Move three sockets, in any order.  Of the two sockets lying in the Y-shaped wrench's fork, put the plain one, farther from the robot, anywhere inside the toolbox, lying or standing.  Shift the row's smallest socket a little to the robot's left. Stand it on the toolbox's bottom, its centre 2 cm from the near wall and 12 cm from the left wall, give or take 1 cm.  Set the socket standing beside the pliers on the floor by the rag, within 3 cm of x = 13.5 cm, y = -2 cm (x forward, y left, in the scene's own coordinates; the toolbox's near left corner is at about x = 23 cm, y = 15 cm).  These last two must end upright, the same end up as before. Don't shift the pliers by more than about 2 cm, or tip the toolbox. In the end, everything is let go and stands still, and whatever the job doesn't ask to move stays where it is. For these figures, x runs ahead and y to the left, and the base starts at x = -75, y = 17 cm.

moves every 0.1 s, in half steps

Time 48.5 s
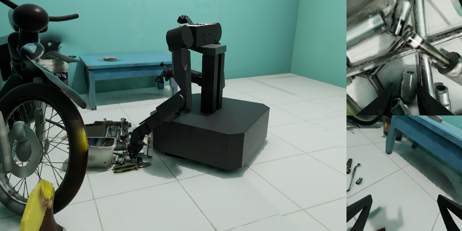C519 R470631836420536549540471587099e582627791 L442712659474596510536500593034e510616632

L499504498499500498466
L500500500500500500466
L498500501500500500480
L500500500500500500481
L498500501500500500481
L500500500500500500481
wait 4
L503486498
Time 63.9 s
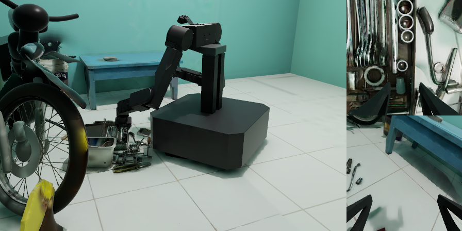C519 R470631836420536549540471587099e582627791 L423693710495594533599501514043e470611645

L538490438
L533488446
L534490440
L535494433
L535494433
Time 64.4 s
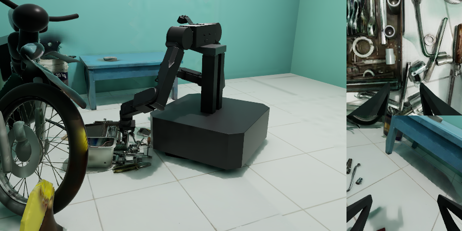C519 R470631836420536549540471587099e582627791 L431692695495594533599501513044e477607632

L531494435
L530494433
L527494433
L526496431
L525496429
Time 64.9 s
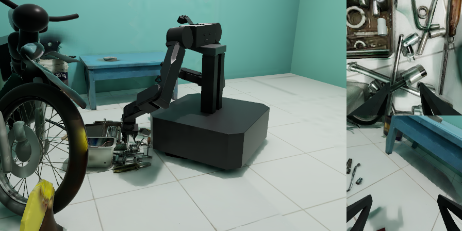C519 R470631836420536549540471587099e582627791 L438692678495594534599500513044e483599621

L524496427
L522498427
L522498427
L523500426
L525502420
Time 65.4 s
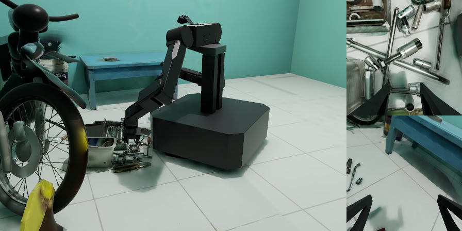C519 R470631836420536549540471587099e582627791 L443691662495593535599501512044e486591613

L524506418
L521512418
L521514425
L516512441
L510522466
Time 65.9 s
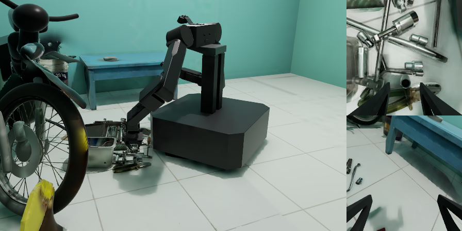C519 R470631836420536549540471587099e582627791 L447693649495594535599501512044e487586609

L505530481
L505534492
L506532506
L508530514
L514530512
